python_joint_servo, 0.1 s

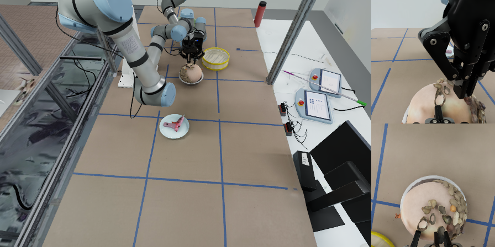R joints 27 -43 105 -107 107 151, 377 -24 177, 4 5 -100, -98 -19 -5, 12. L joints -34 -130 -68 -181 -127 -6, 418 -2 146, -10 -85 -52, -99 12 0, 0. Camera 422 -1139 995, -3 58 -82, 100 6 0
right.servo_j([0.463, -0.753, 1.827, -1.874, 1.867, 2.633])
right.gripper.move(0.012)
left.servo_j([-0.594, -2.263, -1.189, -3.162, -2.224, -0.109])
left.gripper.move(0.000)

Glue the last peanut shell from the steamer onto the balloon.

right.servo_j([0.457, -0.767, 1.808, -1.839, 1.861, 2.639])
right.gripper.move(0.000)
